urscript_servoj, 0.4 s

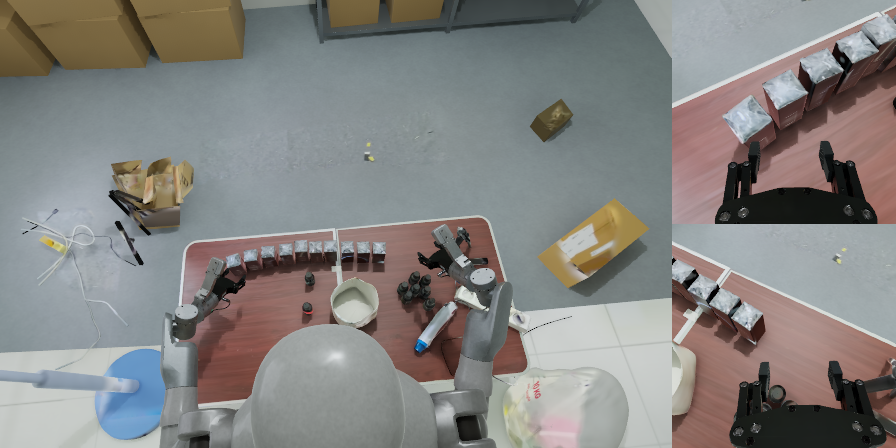R joints -3 18 22 -111 -27 46 68, 453 -319 269, 68 30 -67, 47 -88 8, 55. L joints 9 31 -4 -95 -7 31 -35, 460 310 157, 70 -32 -64, -45 -89 -4, 55. Camera 51 -24 1369, 43 -1 -90, -7 -100 -2
servoj([-0.0565, 0.3110, 0.3783, -1.9454, -0.4737, 0.8068, 1.1807]) # right
rq_move(52) # right
servoj([0.1631, 0.5356, -0.0756, -1.6601, -0.1254, 0.5408, -0.6189]) # left
rq_move(53) # left

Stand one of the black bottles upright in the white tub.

servoj([-0.0479, 0.6051, 0.1938, -1.8258, -0.3774, 0.6326, 1.2317]) # right
rq_move(130) # right
servoj([-0.0723, 0.7051, 0.1845, -1.5507, -0.0156, 0.4904, -0.8703]) # left
rq_move(131) # left
